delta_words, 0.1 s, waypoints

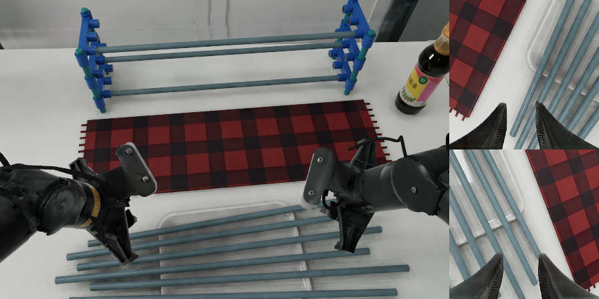R 176 565 269, -21 92 32, 30 -25 92, 33. L -151 573 248, 17 93 33, 53 20 -82, 27. Camera 717, 1 84 54, 100 -1 0

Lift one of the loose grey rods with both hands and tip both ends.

R left 48 down 56 away 27 tipnear 12 ccw 20 tipright 10 close 8 L right 54 down 51 away 19 tipnear 13 cw 15 tipleft 9 close 10
